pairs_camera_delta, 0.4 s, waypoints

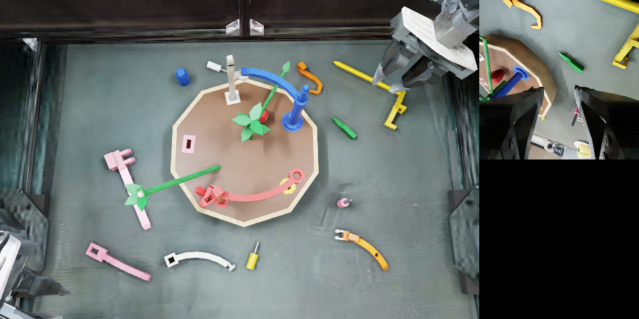R 249 -131 628, -46 40 80, 87 36 32, 32. L -236 188 480, 47 37 80, 36 -91 21, 24. Camera 718, -1 -22 -98

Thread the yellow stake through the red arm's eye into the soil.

R: position x=+51 y=+18 z=+52 rotation rx=+2.5 ry=+29.6 rz=+7.4 grip=+1 | L: grip=+1
